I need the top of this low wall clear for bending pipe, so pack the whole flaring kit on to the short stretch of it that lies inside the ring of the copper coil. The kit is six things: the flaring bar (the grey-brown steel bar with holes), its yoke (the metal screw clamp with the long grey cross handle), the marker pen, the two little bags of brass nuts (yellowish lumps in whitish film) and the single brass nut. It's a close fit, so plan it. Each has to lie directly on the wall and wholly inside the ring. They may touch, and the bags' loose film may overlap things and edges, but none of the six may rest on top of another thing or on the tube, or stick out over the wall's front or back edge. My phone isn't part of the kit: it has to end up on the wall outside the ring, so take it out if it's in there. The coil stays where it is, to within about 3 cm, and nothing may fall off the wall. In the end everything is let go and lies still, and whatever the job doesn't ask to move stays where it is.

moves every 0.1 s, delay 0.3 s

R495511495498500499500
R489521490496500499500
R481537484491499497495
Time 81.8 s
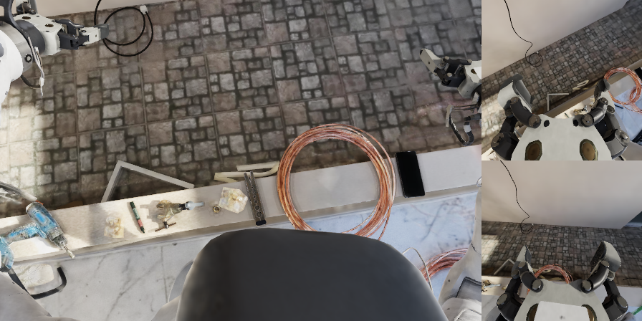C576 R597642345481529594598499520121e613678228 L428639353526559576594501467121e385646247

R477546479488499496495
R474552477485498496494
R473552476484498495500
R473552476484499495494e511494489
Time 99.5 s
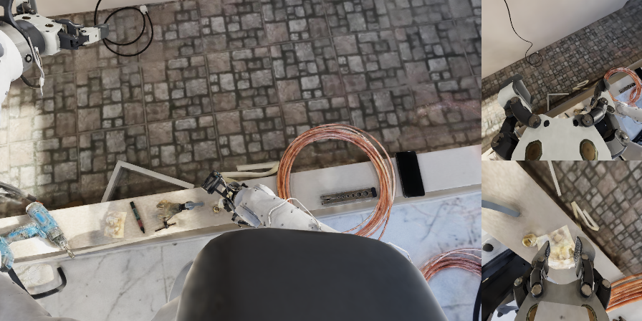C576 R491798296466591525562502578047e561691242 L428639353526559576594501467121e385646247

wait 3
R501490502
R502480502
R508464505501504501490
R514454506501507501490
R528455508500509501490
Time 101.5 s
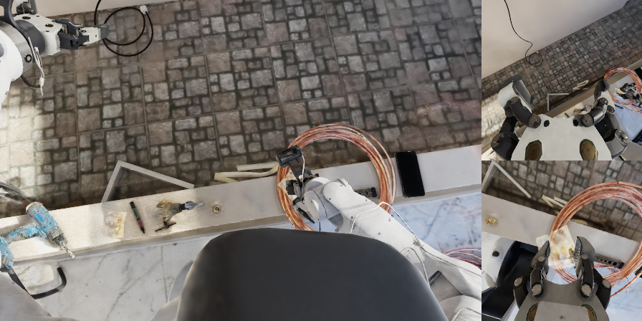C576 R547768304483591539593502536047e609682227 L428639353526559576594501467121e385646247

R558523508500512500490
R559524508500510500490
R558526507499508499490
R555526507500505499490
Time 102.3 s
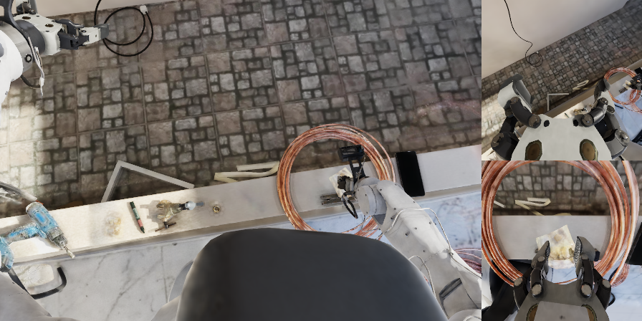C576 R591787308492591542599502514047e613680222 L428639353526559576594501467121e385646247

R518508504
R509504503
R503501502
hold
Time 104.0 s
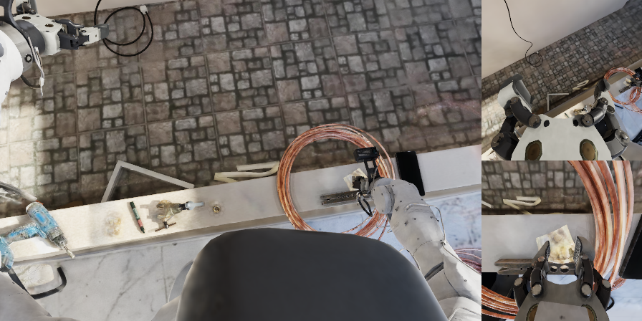C576 R603798310493591542599502512047e606684228 L428639353526559576594501467121e385646247

R500500501500500500510
hold
hold
hold
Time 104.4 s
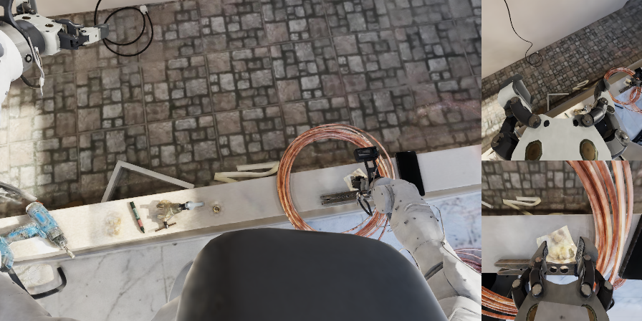C576 R603798311493591542599502512058e607684228 L428639353526559576594501467121e385646246

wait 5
R500491497 L499511494
R501482495 L499522489
R495469491 L498539480496497501494
R487460488 L497549475494495502494e485497466
R471459487500498501500 L498554472493494502490e485494465
R460462486500496501500 L497556470492494502493
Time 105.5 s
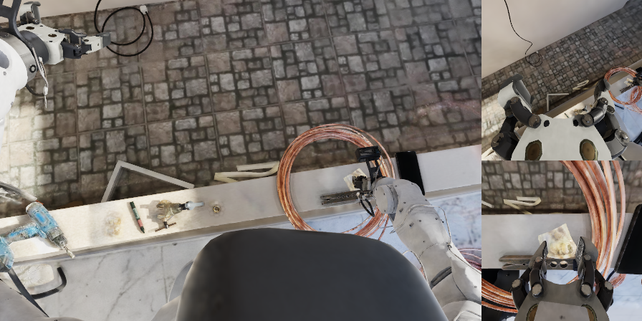C576 R603791309494591542599501511058e612681224 L427646349524560576595501469119e382646240

R452465485500494501500 L499557470491494502489
R452466485500494501500 L497557470491493502492
R452469485500493501500 L498556470491492502488
R451470486500493501500 L497555470491492502491
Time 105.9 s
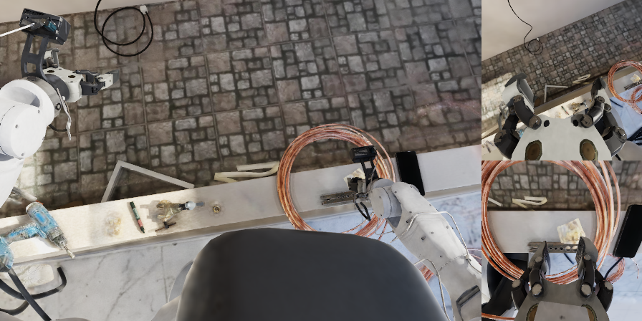C576 R589775305493591542599501515058e619675218 L426667338516568572597501478107e377645229

R450472485500493500496 L498555470491492501487
R448472487500492500500 L498556470490492500491
R446476486500492501495e490510504 L499556470490492500487
R445478486501492501500e487513505 L499556470490492500491
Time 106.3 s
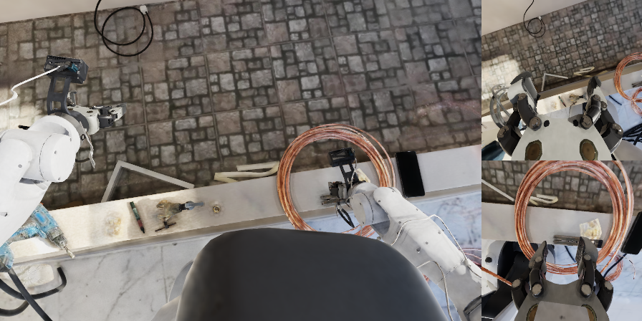C576 R571764300490591541597501524057e621674217 L424688327506576565600501490093e376646222

R444483484500492502500 L500556469490492499486
R443487483500492501500 L499555470490491499491
R444492485500492501500 L497555470490491498487
R442498484500492501500 L498555470490491498491
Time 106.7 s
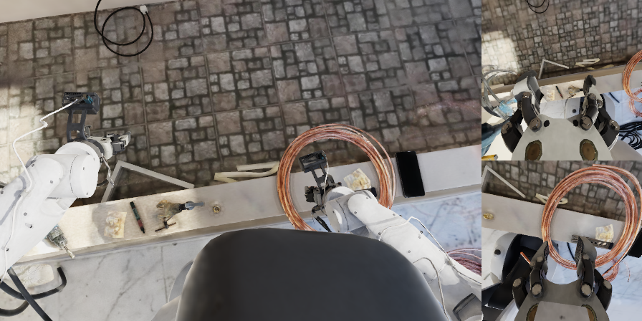C576 R552756295486591539594500533052e617677220 L423707317499583556600501501080e377649219

R444506484500493501495 L497555469490491498486e512526489
R445512483499492501495 L498555470490491498491e514528488
R448519484499493500500 L498555469490490497487
R450523486500493500500 L498555470491491497491
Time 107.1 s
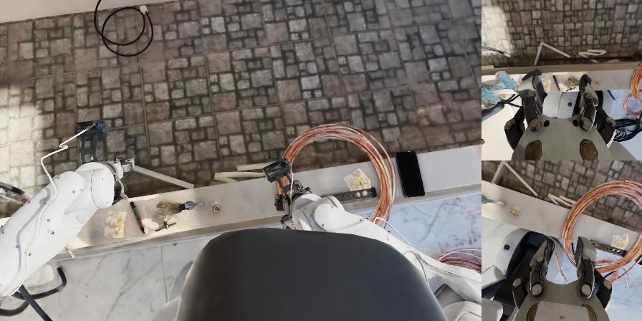C576 R526754290480590538590501544051e606684226 L421731304493590543599500515062e380658215

R451528485499493500500 L497555470492492497488
R453531485499494500500e459517497 L498555469491492497492
R455533485499494500500e457516495 L498555468491492497489
R456534484499495500500 L498553470493492497493e523525486
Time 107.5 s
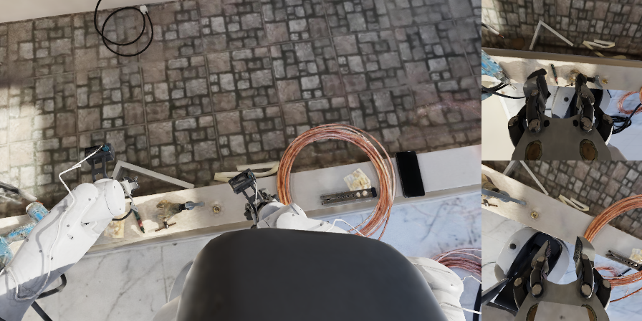C576 R508762285477590536585501552048e593691230 L420749295492594532597499526049e385666211

R463531490500496500500 L498548473494493497492e523522486
R469529492 L498543475495494498495
R481526499 L497532482496496499495
R487523501 L498525485497497499500
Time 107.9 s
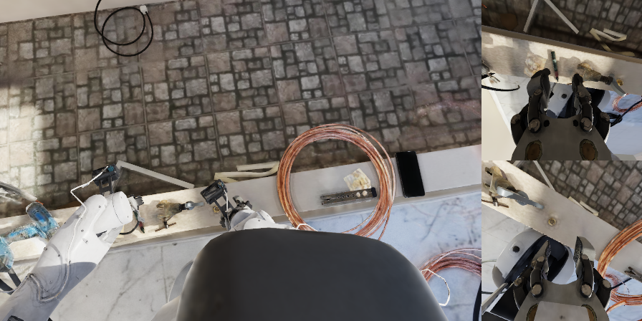C576 R490774281474590534581501559048e577696230 L419770284493597521593499536038e392675207

R496513502 L499513492
R499504499 L500505496
R500501499
hold
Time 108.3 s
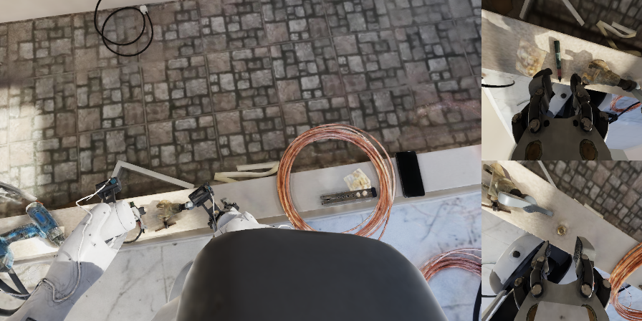C576 R483783282473590534580501560048e567697230 L418782277493598517591499541033e397679204

R498508501 L499509499
R495515503 L497517499500498499500
R495520503 L496521499
R496520503 L497520501
R497517503 L497517501500499500500
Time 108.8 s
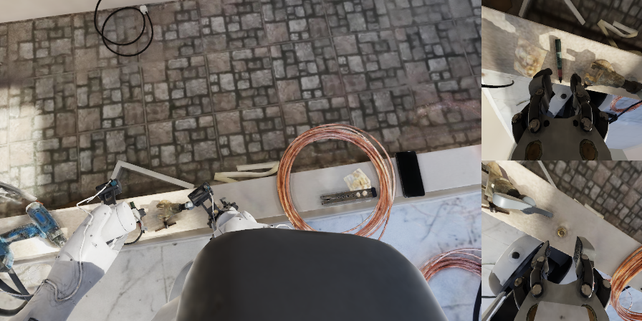C576 R482786283473590534580501560048e564697230 L417785277494598516591499541032e398680204

R498512502 L498512501
R498509502 L499509502
R498508503 L500508503
R498507503 L499508503
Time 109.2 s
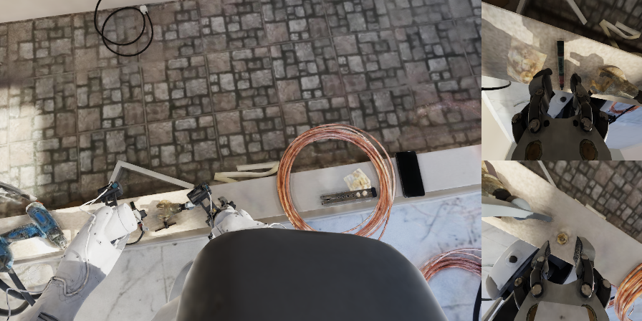C576 R480793284473590533580501560048e557696230 L416793276494599516590498543032e402683206

R498506503 L499508502
R498505502 L499506502
R499505502 L500505502
R499506503 L499506502
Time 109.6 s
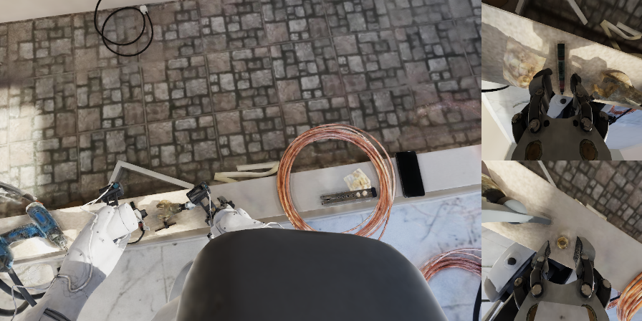C576 R479796285473590533580501560048e554696231 L416796277494599516590498543032e404685207

R499504502 L500504502
L500502501
hold
R500500501499500500460 L500500501500500501468
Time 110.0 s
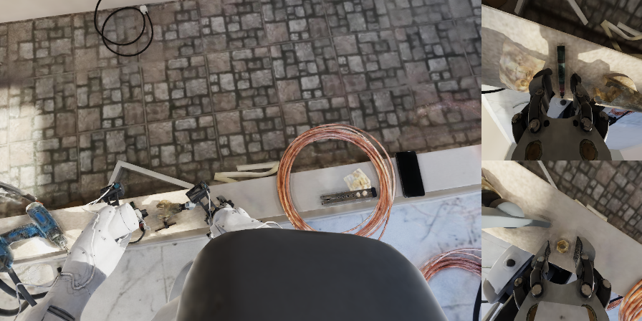C576 R479798286473590533580501560048e551695231 L416798277494599516590498543032e405686208

R500500500499500500460 L500500501500500501468
R500500500500500500465 L500500501500500500480
R500500500500500500478 L500500501500500500489
R500500500500500500478 L500499501500500500489
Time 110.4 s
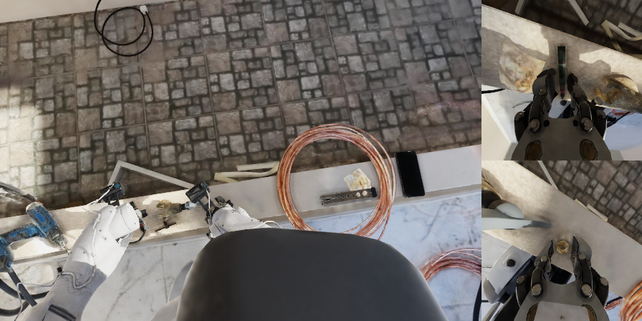C576 R478798286473591533580501561029e551695231 L416798277494599516590499543016e405686208

R500500499500500500478 L500499501500500500489
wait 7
R501491500 L500492500
R501481500 L500483500
R504465501 L504470500
R508454502500498501490 L509461500
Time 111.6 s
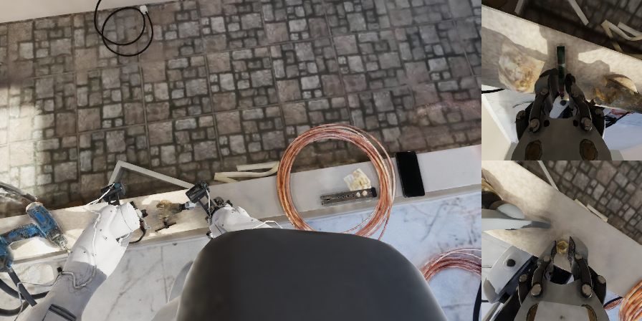C576 R479797286474591533580501560023e553695232 L416797278494599516590499543012e404685208

R520450505501491501490 L523459503
R530450506501486501490 L533461505
R539454507501484500490 L542465506500506499490
R540456507501482501490 L544468508501512500490
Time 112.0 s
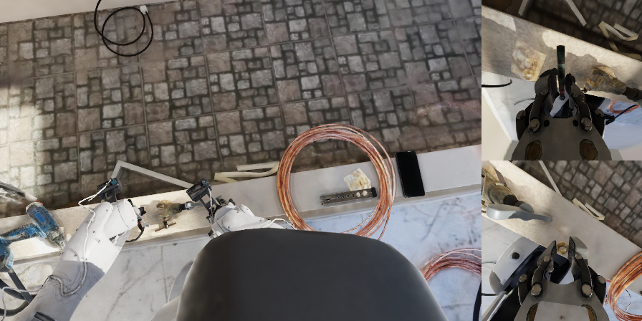C576 R482784285473591531578502563023e564696232 L418785278493599516590500544012e400682206

R544460508501481500490 L547471510501515500490e502503513
R548463509502481500490 L549474509501517499490e506506516
R551468509502481500490e549475499 L553480510501518498490
R554473508501481500490 L554484510500519499490
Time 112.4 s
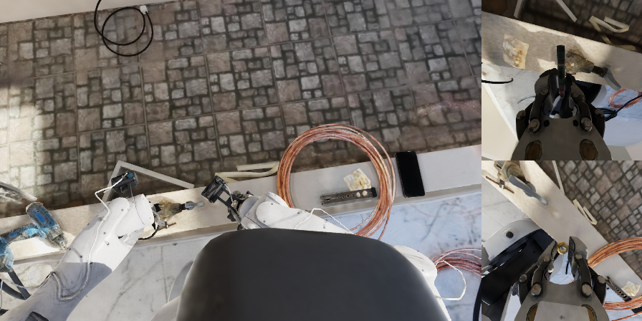C576 R499765285465591521557503582023e590689236 L436770280494599516595500532012e398680210

R556480508500481500490 L555491511500520500490
R558486510501481500490 L556496512501521500490e525515524
R559499510501481500490 L554506510500521499490e530516521
R558510508501482500490 L554513508500520499490
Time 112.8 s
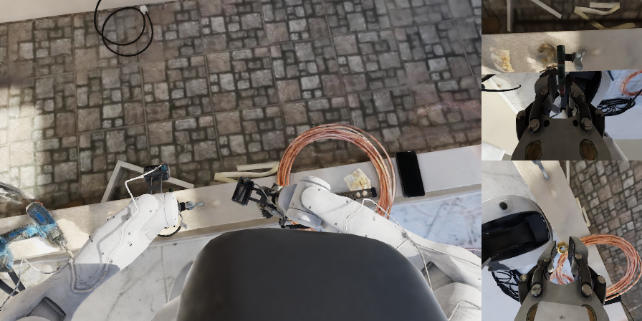C576 R517755285460591512533503594023e606680235 L454764282499599516600499510012e401682217

R555526507501484499490 L548521508500519500490
R549535506500484499490 L547527507500520500490
R542543504499486499490 L542533507500519501490
R538546504499489499490 L539536507500518501490
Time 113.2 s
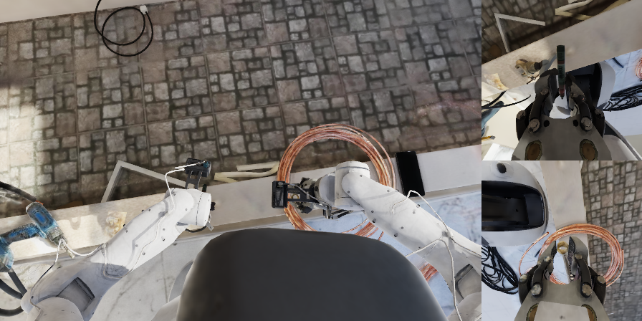C576 R542758287457590500501501600023e617671233 L478767285506599516597498477012e414688227

R528547502499495499490 L534535506500516500490
R522547502e483506516 L530534505500514500490
R511541501e481506517 L523529504500510501490
R508535501 L519523503500508501490
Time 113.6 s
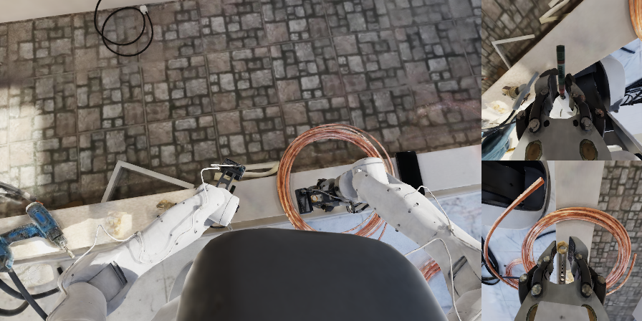C576 R556773287458591493485501599023e615672235 L492779287509598515589498455012e427691234

R501524502 L514517502500506501490
R500518500 L510512501500504500490
R500510500 L505506501
R501503500 L502502500
